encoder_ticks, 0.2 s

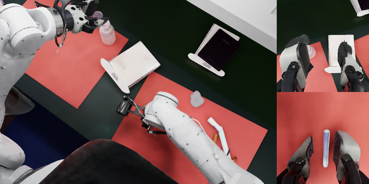R joints -20 -81 -7 -78 -33 -23 65, 332 66 21, -4 19 -98, 98 18 0, 31. L joints 81 -51 -110 -126 34 -4 -73, 458 333 349, 79 -25 -56, -30 -95 0, 41. Camera 188 5 1029, 20 14 -97, 57 -82 0
1817,1125,1969,1156,1671,1785,2788,31,2964,1473,794,617,2437,1999,1212,41

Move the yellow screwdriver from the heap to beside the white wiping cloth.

1843,1158,1994,1088,1712,1821,2837,32,2978,1506,834,617,2404,1989,1221,40
